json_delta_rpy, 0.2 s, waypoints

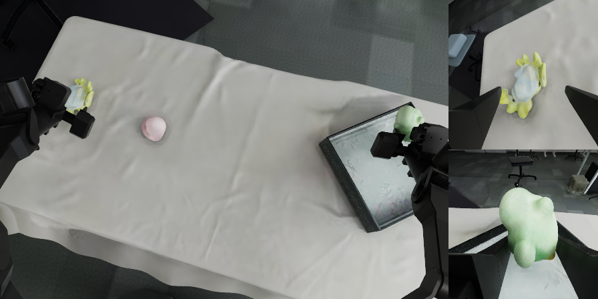R 669 -362 109, 84 7 -54, 8 -100 0, 50. L 548 489 93, 71 13 -69, -16 -93 -33, 86. Camera 269 -3 844, 32 8 -94, 25 -97 0

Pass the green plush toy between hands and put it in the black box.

{"right": {"position": {"x": 1.6, "y": -0.5, "z": -71.9}, "rotation": {"roll": -0.2, "pitch": 0.0, "yaw": -0.1}, "grip": 0.12}, "left": {"position": {"x": 49.5, "y": 7.3, "z": -45.1}, "rotation": {"roll": 0.2, "pitch": -0.1, "yaw": 0.4}}}
